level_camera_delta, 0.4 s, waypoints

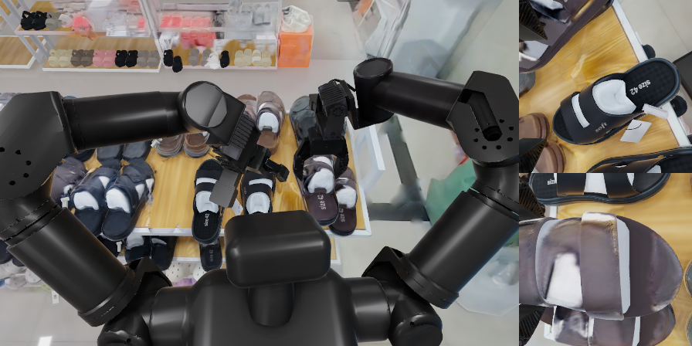R 163 696 392, 2 96 -27, 100 0 5, 90. L 15 665 395, 26 93 25, -89 13 45, 103. Camera 845, 0 86 51, 100 0 0

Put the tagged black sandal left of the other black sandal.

R500500500500500500470 L487556498473457516499
